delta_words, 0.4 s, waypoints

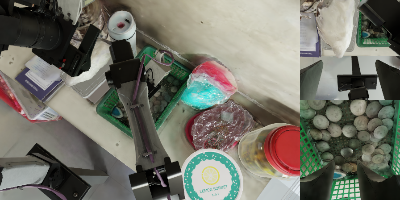R -49 745 232, 18 97 18, 70 0 -71, 37. L -173 475 253, 29 87 39, 82 -1 -58, 87. Camera 795, -1 95 30, 100 1 0

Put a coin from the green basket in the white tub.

R down 17 tipnear 1 close 1
